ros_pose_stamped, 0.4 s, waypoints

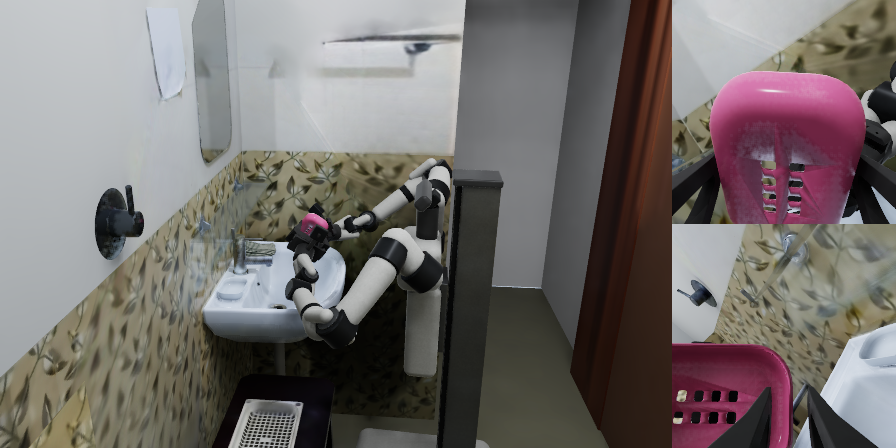R 421 -177 159, 66 74 15, 58 -38 -72, 22. L 387 -136 196, -3 -93 38, -83 -19 -53, 79. Base. Camera 31 1564 849, 15 -93 -34, -99 -16 0
right_pose: {position: {x: 0.4211, y: -0.1768, z: 0.1594}, orientation: {x: -0.653, y: -0.010, z: -0.515, w: 0.555}}
right_gripper: {position: 0.0216}
left_pose: {position: {x: 0.3874, y: -0.1361, z: 0.1963}, orientation: {x: 0.251, y: -0.498, z: 0.729, w: 0.398}}
left_gripper: {position: 0.0787}
base: {forward: 0.0000, left: 0.0000, turn_left: 0.000}

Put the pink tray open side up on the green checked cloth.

right_pose: {position: {x: 0.4228, y: -0.1756, z: 0.1604}, orientation: {x: -0.654, y: -0.009, z: -0.514, w: 0.555}}
right_gripper: {position: 0.0041}
left_pose: {position: {x: 0.3875, y: -0.1354, z: 0.1960}, orientation: {x: 0.258, y: -0.496, z: 0.726, w: 0.400}}
left_gripper: {position: 0.0734}
base: {forward: -0.0003, left: -0.0002, turn_left: 0.000}
